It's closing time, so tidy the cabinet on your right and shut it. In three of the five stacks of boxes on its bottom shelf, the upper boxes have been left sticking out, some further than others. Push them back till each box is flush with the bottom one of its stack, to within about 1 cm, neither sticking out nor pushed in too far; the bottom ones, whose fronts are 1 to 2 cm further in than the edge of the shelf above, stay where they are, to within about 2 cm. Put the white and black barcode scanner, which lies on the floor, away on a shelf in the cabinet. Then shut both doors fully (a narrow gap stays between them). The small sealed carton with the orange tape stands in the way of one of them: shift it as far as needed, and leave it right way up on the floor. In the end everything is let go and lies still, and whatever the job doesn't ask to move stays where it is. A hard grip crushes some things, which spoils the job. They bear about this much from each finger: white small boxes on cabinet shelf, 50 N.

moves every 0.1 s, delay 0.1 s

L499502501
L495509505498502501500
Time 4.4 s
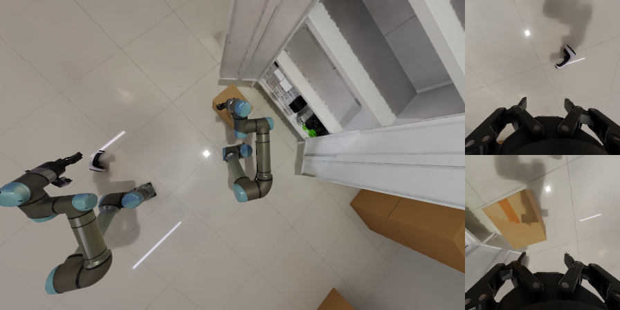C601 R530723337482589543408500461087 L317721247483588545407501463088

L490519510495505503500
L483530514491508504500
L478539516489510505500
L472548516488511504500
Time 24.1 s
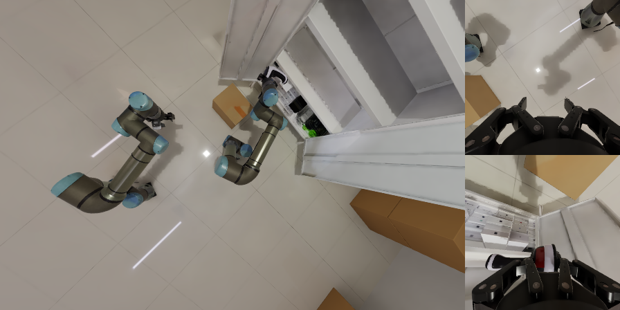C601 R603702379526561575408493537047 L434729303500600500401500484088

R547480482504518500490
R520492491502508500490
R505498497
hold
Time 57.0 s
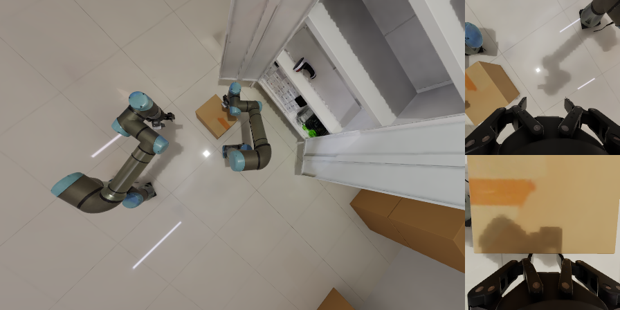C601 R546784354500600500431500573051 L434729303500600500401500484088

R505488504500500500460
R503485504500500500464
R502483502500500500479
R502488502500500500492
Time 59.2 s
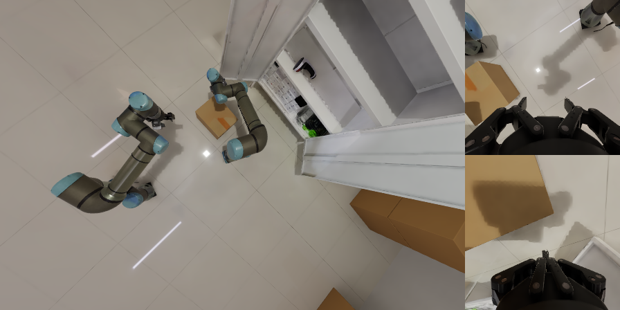C601 R541770383544588518469496595000 L434729303500600500401500484088

R466484535523513490500
R462484532524512491500
R460485528524510493500
R459485525524509495500
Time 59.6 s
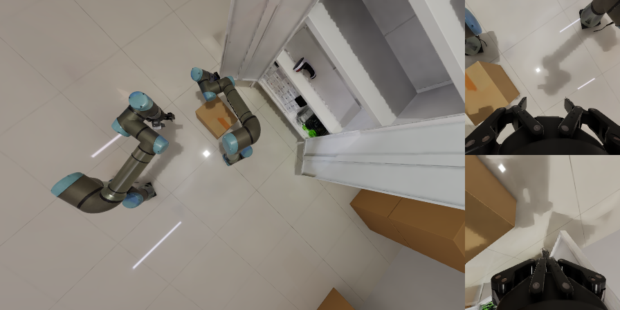C601 R529764396558574534483470594000 L434729303500600500401500484088

R460486520523507497500
R462487517521506498500
R466489512518504499500
R471491509515503499500
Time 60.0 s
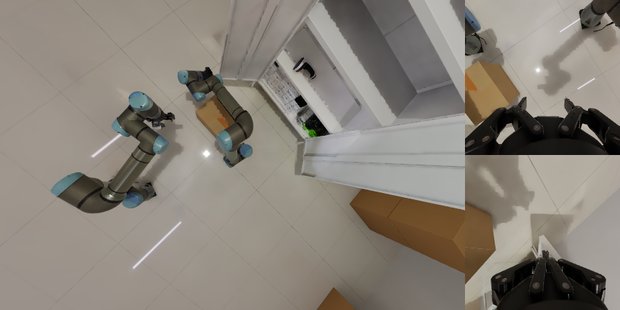C601 R515759403565560547489446583000 L434729303500600500401500484088

R478494506511502500500
R486496504507501500500
R494499502
hold
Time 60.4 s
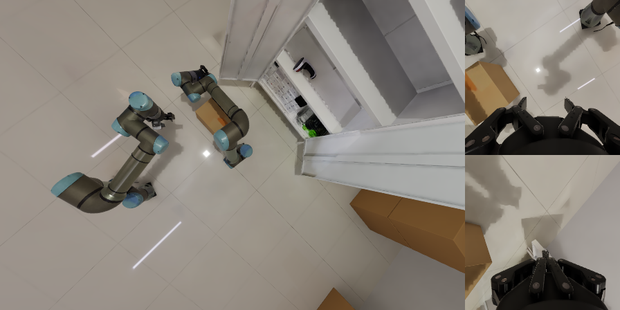C601 R507757405566553553491435576000 L434729303500600500401500484087

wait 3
R503500505499500499500
R506500510498500498500
R509499514497500497500
R509500514497501496500
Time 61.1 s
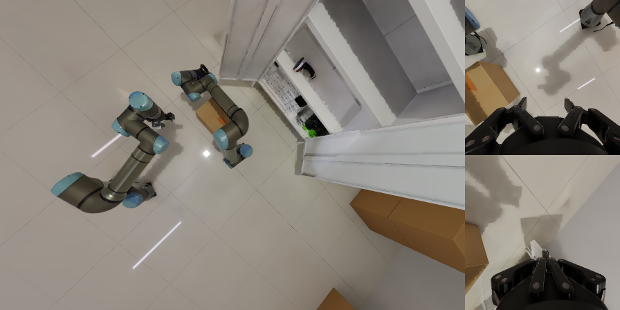C601 R508757407567553553490436576000 L434729303500600500401500484087

R509500515497501496500
R508500515498500496500
R509499515498500497500
R508499514498500497500
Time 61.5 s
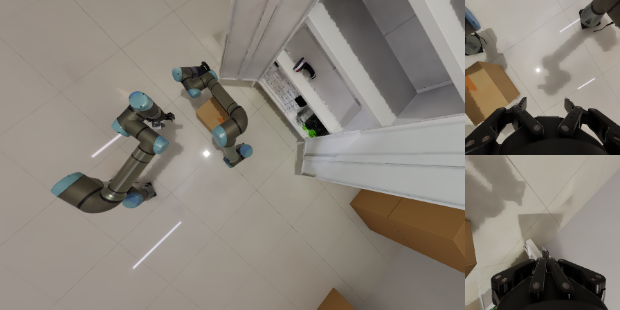C601 R511757412569551551487439578000 L434729303500600500401500484087

R508499514497500497500
R508500513497500497500
R509499514497500497500
R509499514498501497500
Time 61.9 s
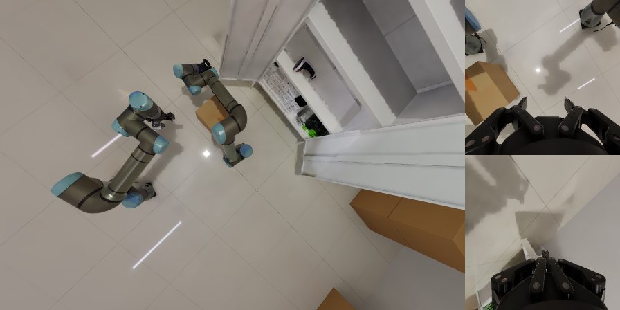C601 R514757417571550549485442580000 L434729303500600500401500484087

R510500513498500497500
R512500512498500497500
R513500512497500497500
R512500512497500497500
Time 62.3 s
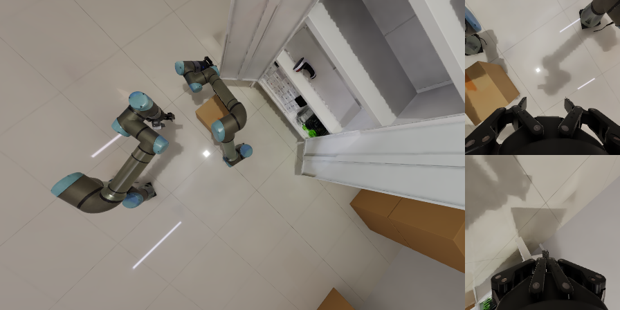C601 R518757422573549548483445582000 L434729303500600500401500484087

R512499511497500497500
R513499509498500497500
R515499506
R516500504499500498500
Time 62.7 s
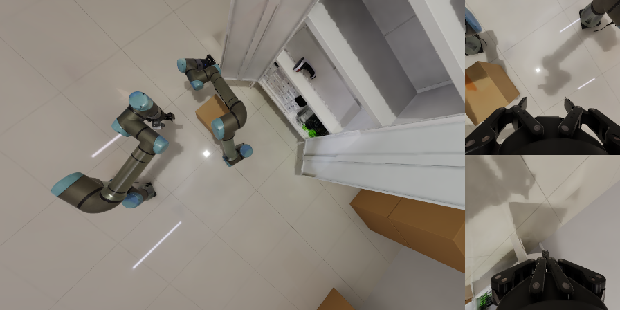C601 R522757425575547546481449584000 L434729303500600500401500484087

R517500500
R517497498
R511497492
R505498487
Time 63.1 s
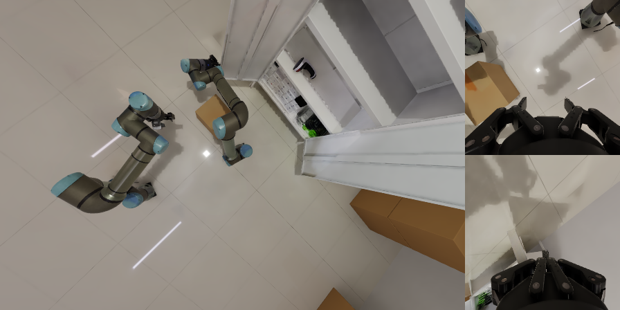C601 R528757425576547546480450584000 L434729303500600500401500484087

R501498484
R501498484501500501500
R501498485
R501498484
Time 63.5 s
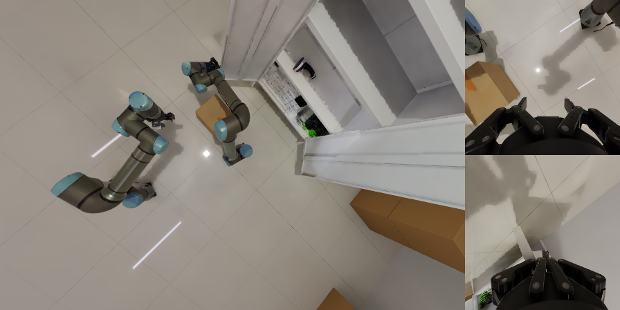C601 R529757420576547546481449584000 L434729303500600500401500484087

R501498483
R501499483501500501500
R501499483
R500499484
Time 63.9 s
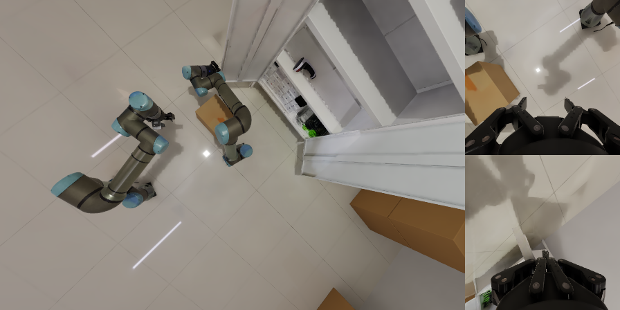C601 R529757414575547546481449584000 L434729303500600500401500484087

R501498483501499501500
R501498484
R502498484
R502498485
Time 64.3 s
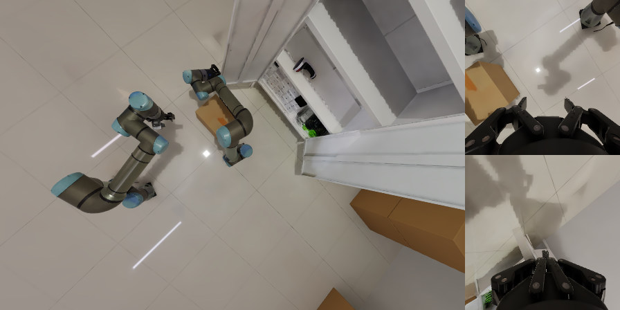C601 R530757408575547547481448583000 L434729303500600500401500484087

R503499484501500500500
R503499483
R503498483
R504498483
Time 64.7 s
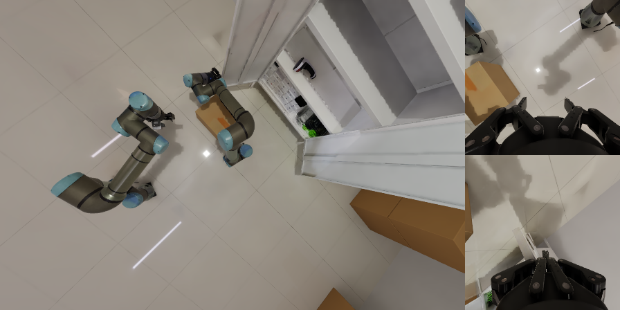C601 R531757403575547547481447583000 L434729303500600500401500484087

R504498484501500501500
R504499485
R504498485
R504499485
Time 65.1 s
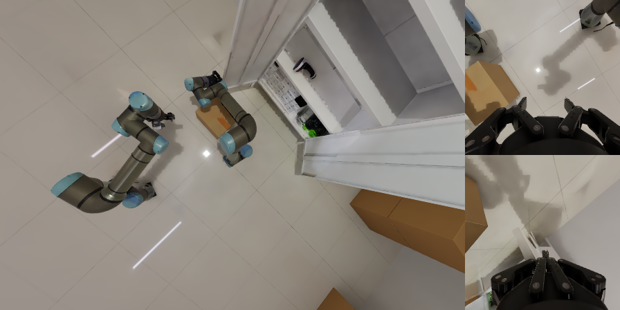C601 R532757397574547548481446582000 L434729303500600500401500484087

R505499484
R505499484
R506499484
R506499484
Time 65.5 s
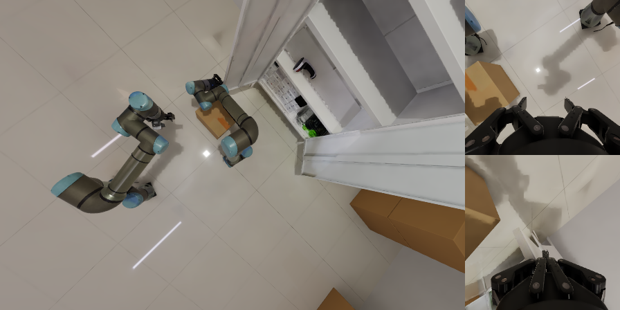C601 R534757392574547548481446582000 L434729303500600500401500484087

R506499484
R505498485
R506499486
R507499486
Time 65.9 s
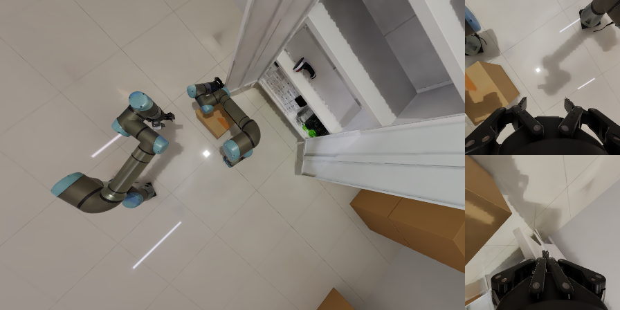C601 R537757386574547548481446582000 L434729303500600500401500484087

R508499485501501501500
R508499485
R508499485
R508499486
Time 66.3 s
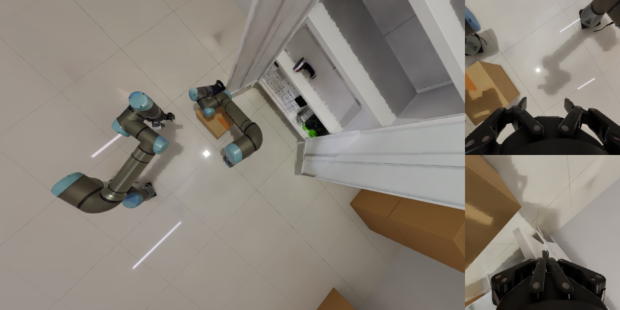C601 R539757381575547547482446582000 L434729303500600500401500484087

R508499487
R509500487500501501500
R510499487
R511499487
